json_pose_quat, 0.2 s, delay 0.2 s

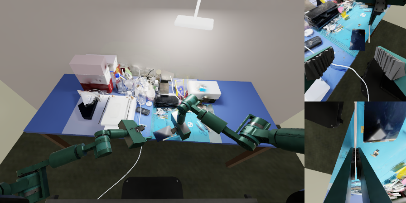R 428 -175 44, 3 -10 -99, 93 37 0, 3. L 398 34 123, 35 -61 -71, -86 -51 0, 76. Base. Camera 59 -1 857, 62 0 -79, 0 -100 0
{"right": {"position": [0.428, -0.175, 0.044], "rotation": [0.041, 0.561, 0.826, -0.030], "gripper": 0.003}, "left": {"position": [0.398, 0.034, 0.123], "rotation": [0.192, 0.802, -0.459, 0.331], "gripper": 0.076}, "base": [0.000, 0.000, 0.000]}

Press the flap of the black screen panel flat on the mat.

{"right": {"position": [0.426, -0.170, 0.028], "gripper": 0.000}, "left": {"position": [0.388, 0.056, 0.136], "rotation": [0.192, 0.803, -0.458, 0.330], "gripper": 0.080}}
